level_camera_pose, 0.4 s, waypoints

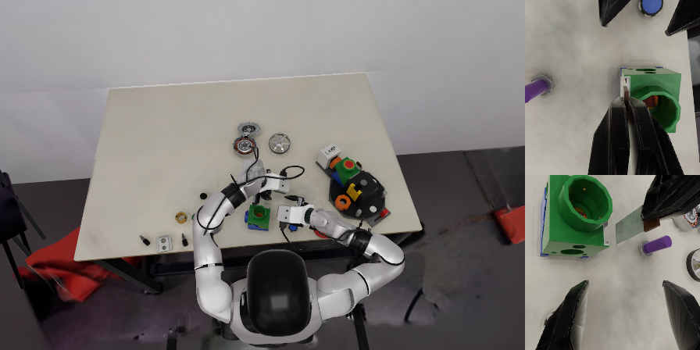R 78 933 411, -63 59 51, 17 -54 82, 60. L 19 913 436, 25 97 -4, -14 0 -99, 2. Camera 1049, 0 87 50, 100 0 0
R519733353437559551517446582060 L505728359525597496486500401002

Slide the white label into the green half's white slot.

R519734353440560554518444581060 L505728359525597497486500401000
